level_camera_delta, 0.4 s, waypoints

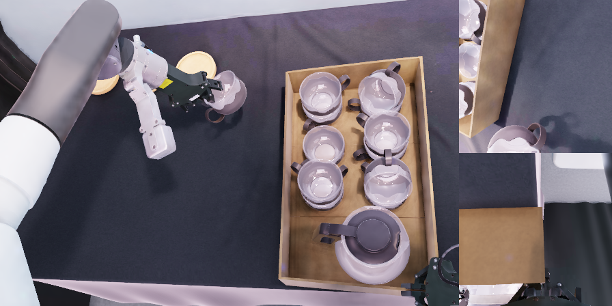R 83 792 76, -70 71 8, -12 0 -99, 3. L -236 762 430, 38 92 7, -90 39 -21, 4. Camera 875, -23 90 37, 97 25 0

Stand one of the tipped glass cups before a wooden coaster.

R500500500500500500497 L459516523525541515496
